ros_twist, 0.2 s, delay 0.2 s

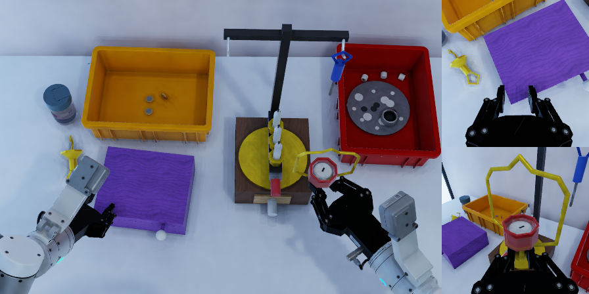R 466 -50 195, 80 59 -12, 60 -80 0, 17. L 459 311 93, 64 -23 -73, -48 -86 -16, 33. Camera 97 94 1056, 44 1 -90, 3 -100 0

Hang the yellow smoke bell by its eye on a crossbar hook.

right_twist: {linear: {x: 0.000, y: 0.000, z: 0.000}, angular: {x: 0.00, y: 0.00, z: 0.00}}
right_gripper: {position: 0.000}
left_twist: {linear: {x: 0.067, y: 0.098, z: 0.017}, angular: {x: 0.35, y: 0.22, z: -0.02}}
left_gripper: {position: 0.034}
